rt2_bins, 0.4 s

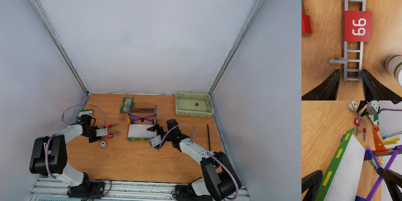R 286 -51 121, 22 84 -50, 59 29 75, 91. L 310 315 19, 21 -20 -96, -94 -31 -14, 34. Camera -51 -64 895, 63 2 -77, 3 -100 0

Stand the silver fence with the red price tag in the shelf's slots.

0 129 132 133 129 133 124 0 128 128 133 128 128 128 255
